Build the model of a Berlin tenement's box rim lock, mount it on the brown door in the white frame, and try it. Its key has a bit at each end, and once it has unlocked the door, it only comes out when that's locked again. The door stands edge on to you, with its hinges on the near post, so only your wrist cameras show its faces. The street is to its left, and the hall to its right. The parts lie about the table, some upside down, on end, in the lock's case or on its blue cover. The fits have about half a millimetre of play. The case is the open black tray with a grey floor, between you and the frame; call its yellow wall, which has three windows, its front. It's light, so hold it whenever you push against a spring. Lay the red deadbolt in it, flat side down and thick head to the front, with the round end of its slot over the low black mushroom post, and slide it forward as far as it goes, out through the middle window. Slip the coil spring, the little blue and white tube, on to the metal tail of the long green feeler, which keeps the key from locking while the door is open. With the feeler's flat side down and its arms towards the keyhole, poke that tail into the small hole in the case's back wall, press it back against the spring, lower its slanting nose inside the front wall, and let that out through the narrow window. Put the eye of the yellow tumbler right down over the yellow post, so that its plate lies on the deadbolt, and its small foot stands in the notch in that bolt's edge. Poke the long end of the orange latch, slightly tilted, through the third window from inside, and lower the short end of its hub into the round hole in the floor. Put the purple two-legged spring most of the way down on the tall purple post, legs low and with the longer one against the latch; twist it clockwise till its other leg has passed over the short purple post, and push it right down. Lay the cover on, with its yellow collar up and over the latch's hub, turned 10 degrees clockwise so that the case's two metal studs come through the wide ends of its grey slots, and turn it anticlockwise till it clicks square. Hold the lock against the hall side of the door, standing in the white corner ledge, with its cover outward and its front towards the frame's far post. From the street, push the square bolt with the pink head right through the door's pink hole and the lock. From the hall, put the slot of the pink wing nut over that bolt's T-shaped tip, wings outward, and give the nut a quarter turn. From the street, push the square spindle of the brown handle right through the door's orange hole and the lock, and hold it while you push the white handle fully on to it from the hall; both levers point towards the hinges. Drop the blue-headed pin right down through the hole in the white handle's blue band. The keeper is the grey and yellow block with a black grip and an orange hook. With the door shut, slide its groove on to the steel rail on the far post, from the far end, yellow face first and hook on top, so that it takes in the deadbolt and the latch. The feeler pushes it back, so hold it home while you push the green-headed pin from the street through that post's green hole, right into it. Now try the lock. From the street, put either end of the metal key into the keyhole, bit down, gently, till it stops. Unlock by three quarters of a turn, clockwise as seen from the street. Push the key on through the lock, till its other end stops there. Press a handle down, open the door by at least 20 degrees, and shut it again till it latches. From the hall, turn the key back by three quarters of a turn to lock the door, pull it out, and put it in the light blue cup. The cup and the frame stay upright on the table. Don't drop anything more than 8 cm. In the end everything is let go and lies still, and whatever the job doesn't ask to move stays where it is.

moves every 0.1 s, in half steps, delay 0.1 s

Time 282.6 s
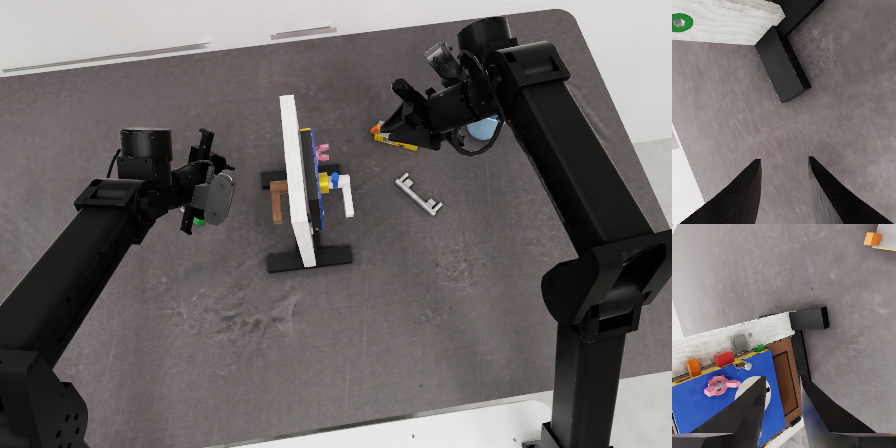C569 R519649344428569512569572498021 L452671333532581550463559428030

R546552553582432480500 L441526426452494590500
R548552552581432478500 L444502431460502582500
R549554550581432476500 L446490441466506572500
R549554548580432474500 L460508471481506542500
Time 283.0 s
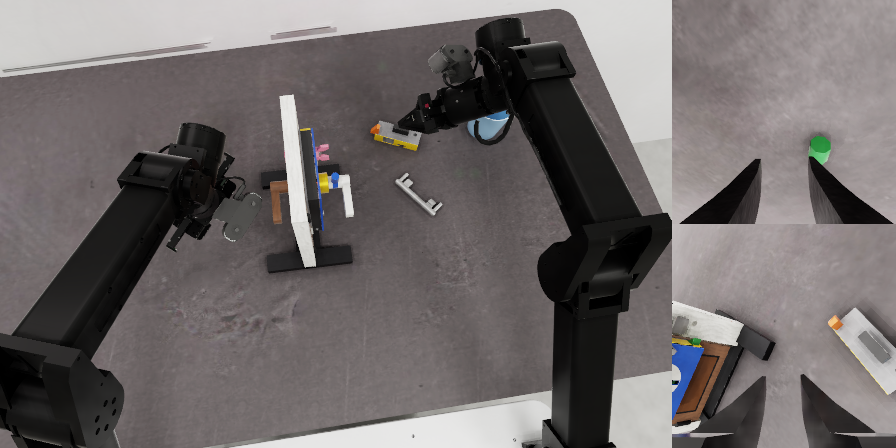C569 R528657353430569517564550559021 L443675320482595524446511417030

R550554545578432475500 L472530497492502518500
R538554538565442478500 L485526508
R526556531553452481500 L495508512
R501554520530472488500 L500496510
